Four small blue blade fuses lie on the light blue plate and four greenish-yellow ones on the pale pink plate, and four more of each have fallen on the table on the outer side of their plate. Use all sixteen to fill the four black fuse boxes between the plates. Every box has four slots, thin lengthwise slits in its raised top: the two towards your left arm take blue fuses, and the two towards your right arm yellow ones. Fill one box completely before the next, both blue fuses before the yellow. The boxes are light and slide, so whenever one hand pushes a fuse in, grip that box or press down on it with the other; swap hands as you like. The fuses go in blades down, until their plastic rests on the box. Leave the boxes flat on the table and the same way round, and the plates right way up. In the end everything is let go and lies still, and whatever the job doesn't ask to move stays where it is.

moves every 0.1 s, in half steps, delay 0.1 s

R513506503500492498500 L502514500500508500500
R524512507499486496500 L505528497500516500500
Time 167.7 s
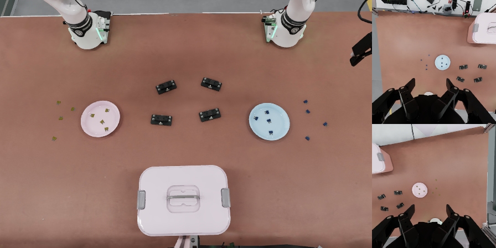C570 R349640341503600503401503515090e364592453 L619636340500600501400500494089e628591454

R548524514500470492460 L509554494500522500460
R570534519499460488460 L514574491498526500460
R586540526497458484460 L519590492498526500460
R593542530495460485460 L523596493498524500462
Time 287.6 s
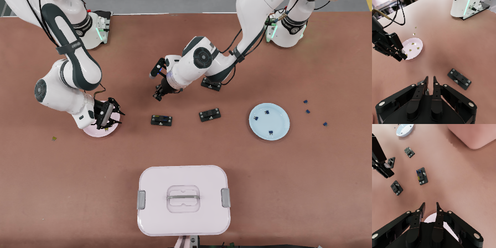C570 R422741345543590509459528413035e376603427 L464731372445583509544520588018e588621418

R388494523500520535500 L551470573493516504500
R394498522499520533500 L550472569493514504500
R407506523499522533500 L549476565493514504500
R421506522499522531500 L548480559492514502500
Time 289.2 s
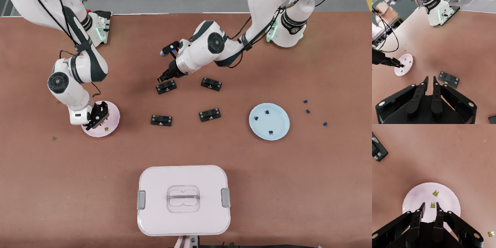C570 R399754348504600501431503428035e380603427 L468726387438578513561537569018e597615418

R482488504497506507500 L531498520
R480484502497504507500 L529500520
R480482502497504507500 L527498519
R480482502497504507500 L527498519
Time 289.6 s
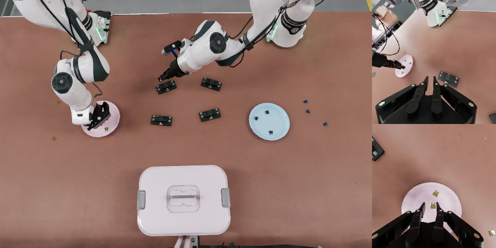C570 R399755348503600501430503428035e381604426 L469726387438578513562538568018e598615417

R482482502497504505500 L527498519
R482482502497504505500 L527498519
R482482504497504505500 L527498519
R482482504499504504500 L526498517
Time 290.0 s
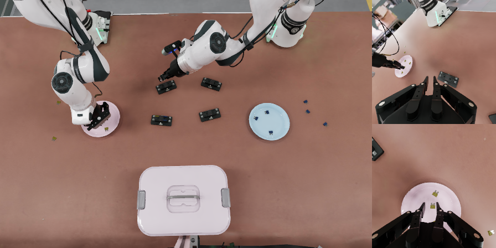C570 R399755348503600501430502428035e381604426 L469727388438578513562538568018e598614418

R482482504499504504500 L523494511
R480482504499504504500 L515492505
R480482504499504504500 L509494502
R482482504499504504500 L506496499
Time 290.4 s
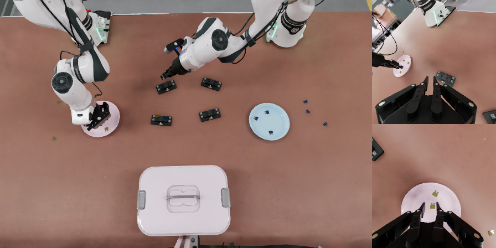C570 R399755348503600501430502428035e381604426 L472726390439579513563537568018e599613420

R482482504499504504500 L504498499
R482482504499504504500 L504498499
R482482504499504504500 L504498499
R482482504499504504500 L504498499
R485482505 L504498499
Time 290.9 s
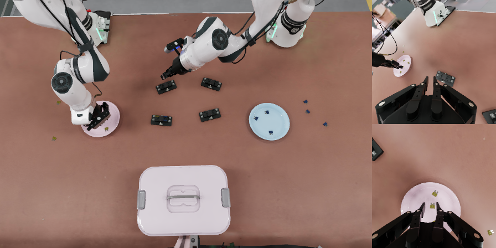C570 R398755347502600500430502429035e381604426 L472726390439579513562537569018e599612420

R489482507 L504498499
R496484509
R498484511
R498484511
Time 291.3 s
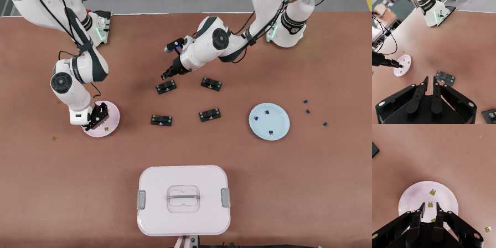C570 R397755347501600500429501429035e381604427 L472726389439579512562537569018e599612420

R498484511
R498484509
R498484509
R498484511
R498486511
R498486511
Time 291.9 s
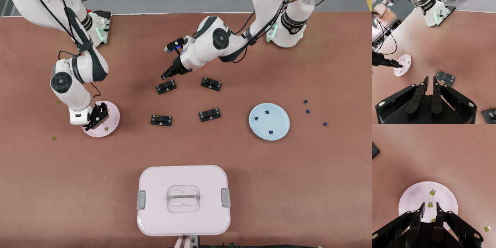C570 R397754347501600500429500429035e381604427 L473726390440579513562537569018e599612420

R498488511
R498488511
R498488511
R498488511
R498488511
R498488511
R498490509
R499494504
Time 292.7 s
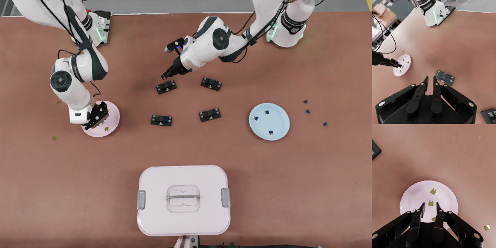C570 R397753348501600500429500429035e381603428 L473726390440579513562537569018e599612420

hold
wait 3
R500512500500502500500
R502520498500504500500
R501528496
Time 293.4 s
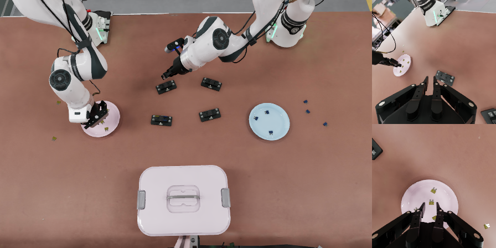C570 R397753349501600500429501430035e380602429 L473726390440579513562537569018e599612420

R503526493
R504530491
R504534489
R506536488
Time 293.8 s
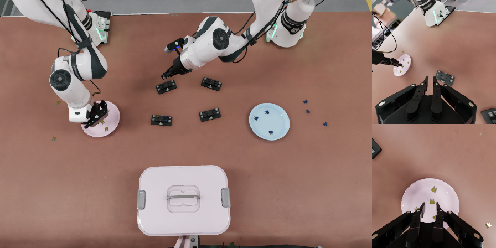C570 R396754349500600501428501430035e381603428 L473726390440579512562537569018e599612420

R505536487
R505534487
R507530486
R507528486
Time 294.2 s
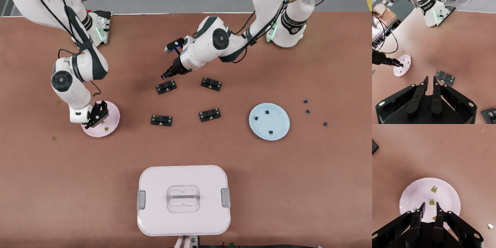C570 R396755350500600501428501430035e381603427 L473726390440579513562537569018e599612420

R509526486
R509526486
R509526486
R509526486
R509526486
R509526486
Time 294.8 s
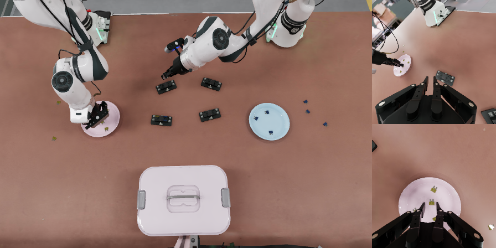C570 R396756350500600501428501430035e381604427 L473726389440579513562537569018e599612420

R509526486
R508520488
R506510488
R506502488
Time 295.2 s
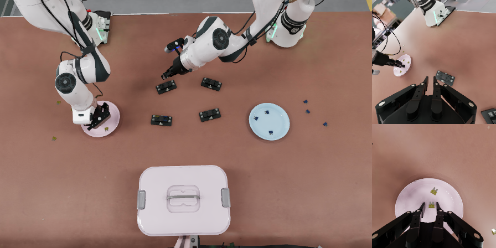C570 R396760349500600500429500430035e382605424 L473726389440579513562537569018e599612420

R504496489
R504498491
R504498491
R504498491
R504498491
R505498493
R503498493
hold
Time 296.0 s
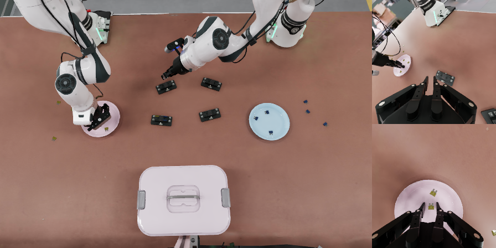C570 R397760348500600499428500431035e383606424 L473726390440579513563537569018e599612420

hold
hold
hold
R500498500502502500465
R500496500502500500465
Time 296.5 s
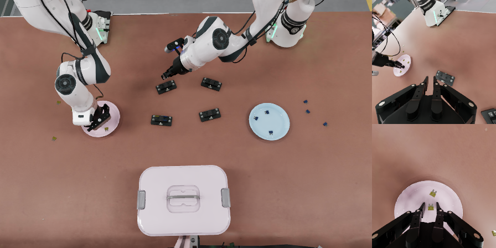C570 R397760348501600499427500431034e383606424 L473726390440579513563537569018e599612420

R500496502502500500466
R500496502502500500483
R499496504502500500484
R499498504502500500484
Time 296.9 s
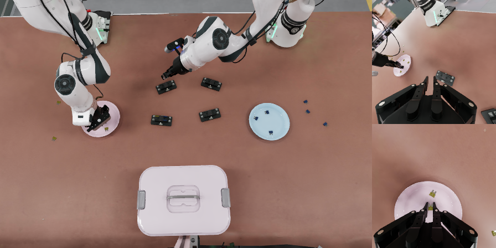C570 R397759347501600499427500432017e382606424 L473726390440579513563537569018e599612420

R499488506502500500484
R501480506
R506460509507508496490
R509444512512518491490
R522422518519530485490
R534404523525538482490
R550400532527542482490
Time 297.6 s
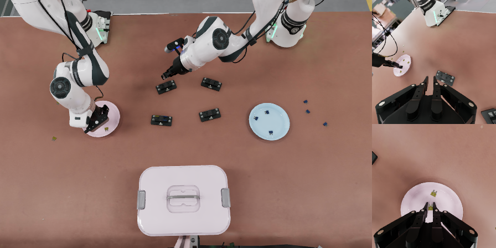C570 R399755348505600506421508439017e381605425 L473726390440579513563537569018e599612420

R562402539529544483490
R574416545529544485490
R579428550532542487490
R556450539523530491490
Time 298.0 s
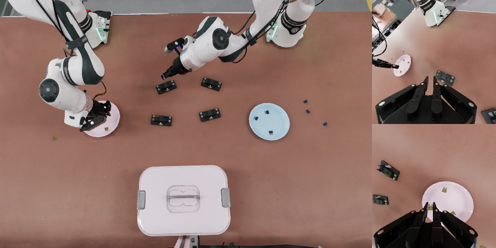C570 R410742353519596520410525463017e379602429 L473726390440579513563537569018e599612420

R556458539525530492490
R561462542529532491490
R549468534523526493490
R557470534525528494490
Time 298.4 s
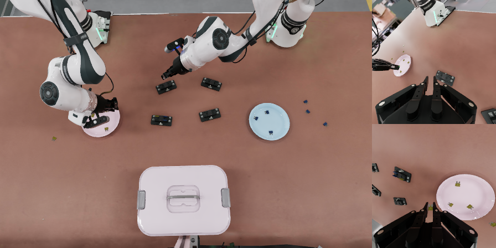C570 R420738358527592529408533480017e380602430 L473726390440579513563537569018e599612420

R566472537530532495490
R552478531526526496490
R560484532528526498490
R567488534532528497490
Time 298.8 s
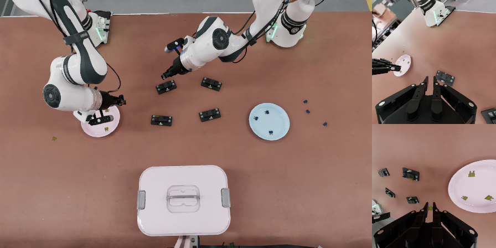C570 R429734363534587536407537497017e380602429 L473726390440579513563537569018e599612420

R553492527529524500490
R560496530531524499490
R569496534535526500490
R556496529529522500490
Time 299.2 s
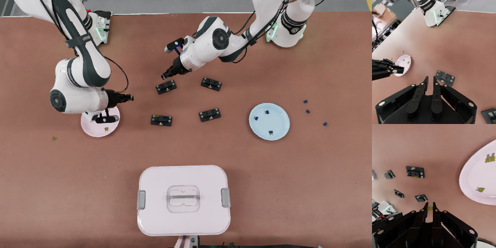C570 R438733368541580543409538516017e382604427 L473726390440579513563537569018e599612420

R562496531533522501490
R569496534537524502490
R556496529530520504490
R562500531533520503490
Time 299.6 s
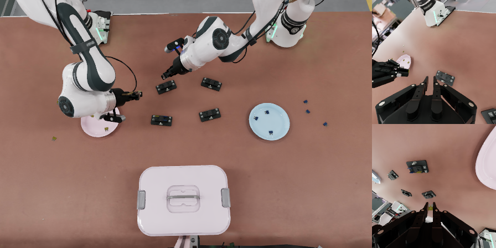C570 R448732373547572550412535532017e384606424 L473726390440579513563537569018e599612420

R569500536538522504490
R556500530531518503490
R558504532534518505490
R559504534536518506490
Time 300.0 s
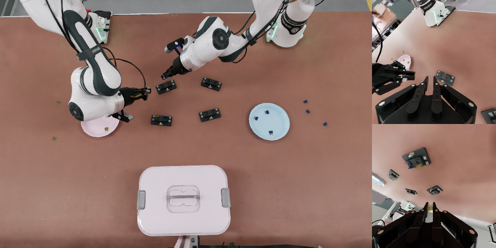C570 R457733377553564556416529546017e386609420 L473726390440579513563537569018e599612420

R552502531532516505490
R547504528534514507490
R543504525532514507490
R538502524532512507490
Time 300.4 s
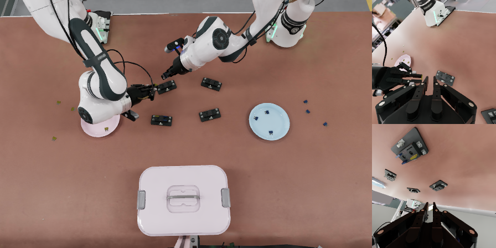C570 R465733382557555561420519557017e388613417 L473726390440579513563537569018e599612420

R529502518526510505490
R524502517526508505490
R520502516526508506490
R518500515528508506490
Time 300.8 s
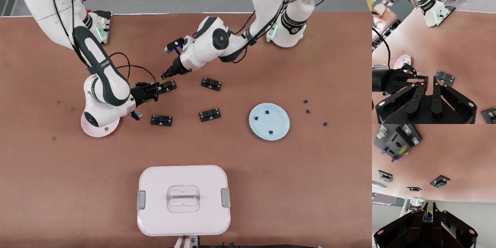C570 R469733384560548564423511563017e389616414 L473726390440579513562537569018e599612420

R518500515528508506490
R513500511522506505490
R510500510522506505490
R508500510522506505490
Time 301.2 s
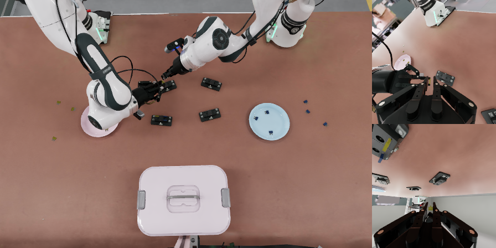C570 R471734385561542567425504566017e390619412 L472726390440579513562537569018e599612420

R506498509517504504490
R503498505511502504490
R501496504507502503490
R498494502507500503490
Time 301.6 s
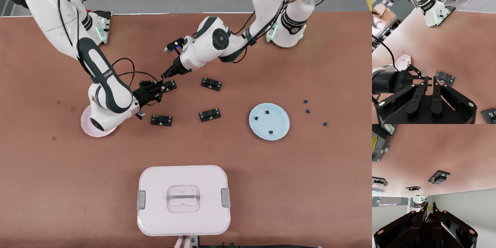C570 R472735386562539568427499568017e391621410 L472726390440579513562537569018e599612420

R499492504
R497492505
R497494505
R497496503
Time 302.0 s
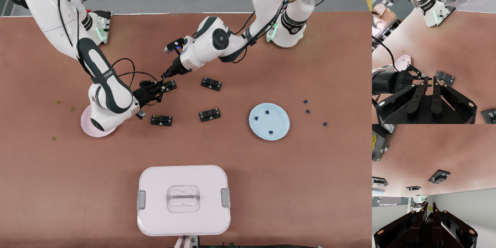C570 R472734386562539568427498568017e391621410 L472726390440579513562537569018e599612420

R497496503
R497496503
R497496505
R497496505
R497498503
R497498503
R497498503
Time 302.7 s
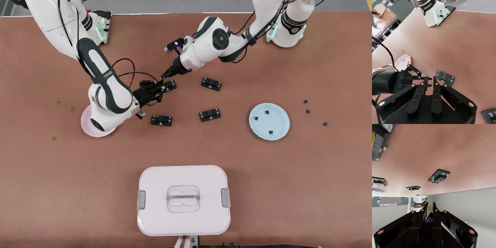C570 R472734386562538568427497568017e391621410 L472726390440579513562537569018e599612420

R497498503
R497498503
R497498503 L500508498
R497498503 L499514494
L500520492
L498520492
L496520491
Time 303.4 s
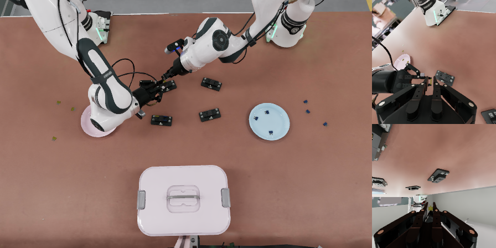C570 R472734387562537569427496568017e391621410 L473727389440579513562536569018e599613420

L494520491
L494516493
L494512493
L497508495496504501500
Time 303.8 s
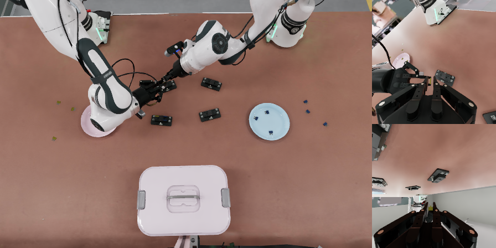C570 R472733387562537569427496568017e391621410 L472730389440579513561536570018e598614418

L499504494496504501500
L499504494496504501500
L501502494494504501500
L501502496494504501500
L501502496496504501500
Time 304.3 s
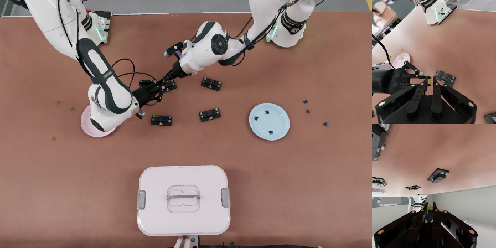C570 R472733387562537569427496568017e391621410 L472730388439578513561536571018e598615417

L502504498496506501500
L502504498496506501500
L502502498496506501500
L502502498496504501500
L502502498496504501500
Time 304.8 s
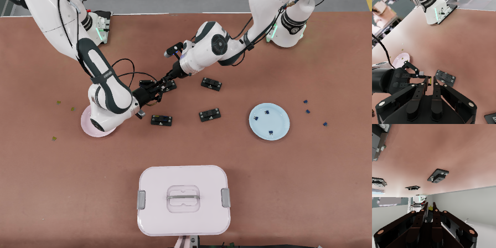C570 R472734387562538569427496568017e391621410 L472731388439578513561536571018e598615417

L502502498496504501500
L502502498496504501500
L502502498496504501500
L502502498496504501500
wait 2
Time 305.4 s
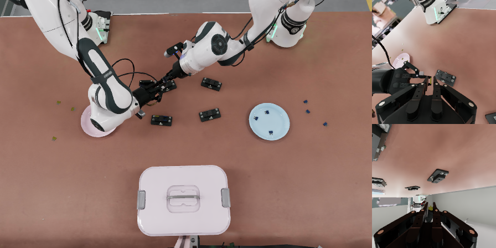C570 R472734387562538569427496568017e391621410 L472731388439579513562537569018e598615417

hold
L502500498500500500482
L502500500500500500482
L502500500500500500483
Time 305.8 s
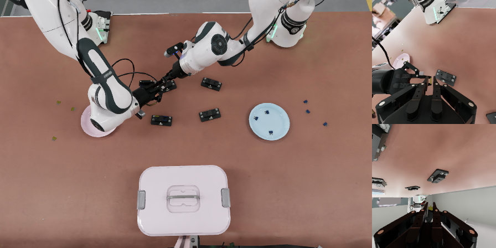C570 R472734387562538569427496568017e391621410 L472731388439579512562537569010e598615417

hold
hold
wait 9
R500500500500500498514
R500500500500500498513
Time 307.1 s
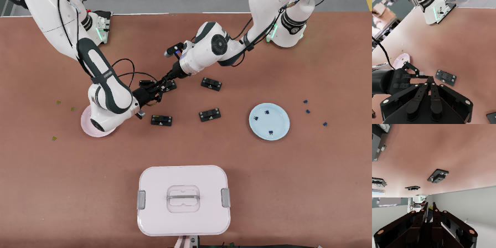C570 R472734387562538569427496568017e390621410 L472731388439578513562537569003e598615417

R500500500500500498513
R500500500500502498505
L499500504
L497500507
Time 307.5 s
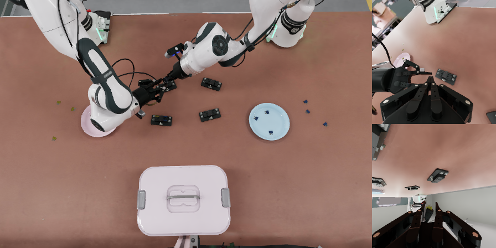C570 R472733387562537569426496568030e390621410 L472731387439578512562537569003e598615417

L497500507
L497500507
L497500507
L497498507
L497498505
R494506493 L499494504
R489510486 L501492504
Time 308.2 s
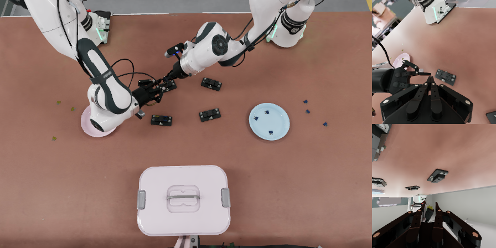C570 R471733387562537569427496568030e390621410 L472731388439578512562537569003e598615417

R488510482490498494500 L510492500503496497497
R488508482486496491500 L519494494507492496497
R487506480474492483500 L523498474512484491497
R485504479462488478500 L523500456520476487497
